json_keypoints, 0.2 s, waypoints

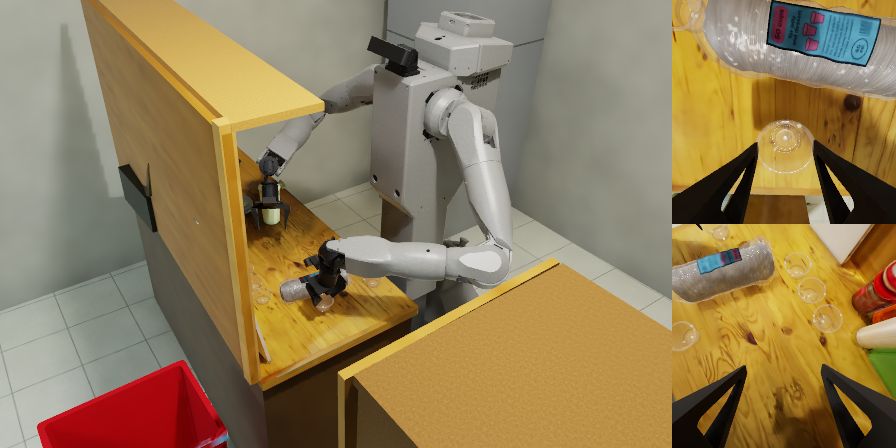R 476 -195 129, 26 47 -85, 87 -49 0, 89. L 492 158 67, 1 -23 -97, -100 -1 -1, 62. Camera 1227 1330 1292, -46 -69 -56, -83 56 0
{"right": {"points": [445.1, -250.8, 230.4, 428.7, -168.4, 129.0, 523.4, -221.5, 128.7]}, "left": {"points": [490.9, 186.2, 183.4, 451.1, 158.1, 66.2, 533.5, 158.7, 67.1]}}

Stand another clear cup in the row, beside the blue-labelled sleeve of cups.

{"right": {"points": [445.1, -250.7, 230.4, 428.2, -168.1, 129.0, 523.8, -221.7, 128.6]}, "left": {"points": [490.8, 186.2, 183.3, 453.7, 158.1, 66.2, 530.7, 158.7, 66.9]}}
